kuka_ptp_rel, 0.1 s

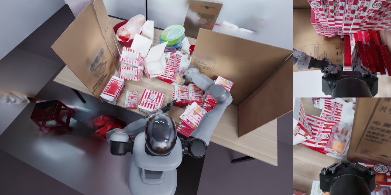R joints -138 -62 70 65 148 -32 23, 727 -291 226, 46 -3 -89, -6 -100 0, 0. L joints 50 -68 30 -101 64 17 9, 481 -185 211, 68 -72 -13, -9 9 -99, 25. Camera -184 43 1466, 48 3 -87, 4 -100 -1

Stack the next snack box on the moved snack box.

L: PTP_REL {A1 -0.06, A2 -0.05, A3 0.00, A4 0.03, A5 -0.03, A6 0.01, A7 0.00}
L: GRIP(19.4)
